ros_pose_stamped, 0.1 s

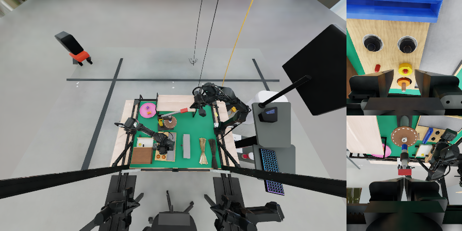R 65 -111 397, -7 74 -67, -100 -10 0, 0. L -209 110 38, -41 0 -91, -1 -100 1, 37. Camera -281 18 1024, 41 0 -91, 1 -100 0
right_pose: {position: {x: 0.0654, y: -0.1111, z: 0.3966}, orientation: {x: -0.678, y: 0.613, z: 0.300, w: 0.273}}
right_gripper: {position: 0.0000}
left_pose: {position: {x: -0.2088, y: 0.1103, z: 0.0377}, orientation: {x: 0.978, y: -0.008, z: -0.210, w: 0.003}}
left_gripper: {position: 0.0367}

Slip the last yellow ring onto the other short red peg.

right_pose: {position: {x: 0.0653, y: -0.1111, z: 0.3969}, orientation: {x: -0.678, y: 0.613, z: 0.300, w: 0.272}}
left_pose: {position: {x: -0.1895, y: 0.1390, z: 0.0629}, orientation: {x: 0.978, y: -0.005, z: -0.207, w: 0.003}}
left_gripper: {position: 0.0382}
